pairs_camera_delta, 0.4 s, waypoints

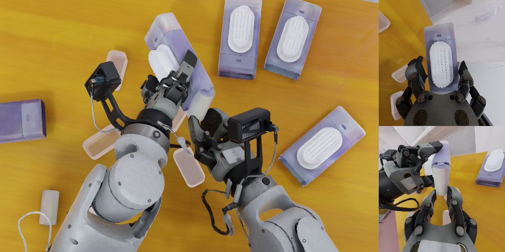R 17 -12 877, -54 -75 38, 78 -27 57, 25. L -21 -94 874, 27 -75 60, 50 -43 -75, 82. Camera 996, 0 -24 -97

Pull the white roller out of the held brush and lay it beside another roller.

R: position x=+4 y=+1 z=-2 rotation rx=-6.5 ry=+2.9 rz=-4.5 grip=-25 | L: position x=+0 y=+0 z=-1 rotation rx=+0.2 ry=+0.0 rz=-0.1 grip=-39
